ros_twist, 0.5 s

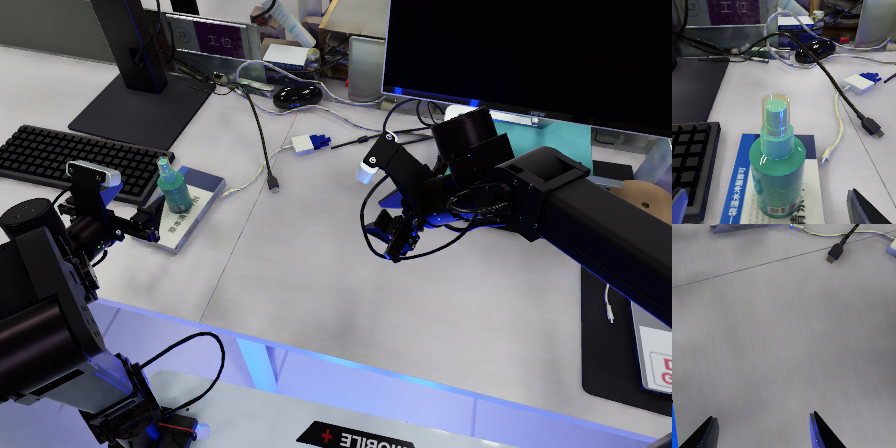R 290 24 203, 22 68 -70, 95 -30 1, 47. L 314 418 130, 96 -15 -22, -15 -99 1, 80. Camera -121 0 725, 59 12 -80, 20 -98 0

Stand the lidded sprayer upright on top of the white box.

finished: true
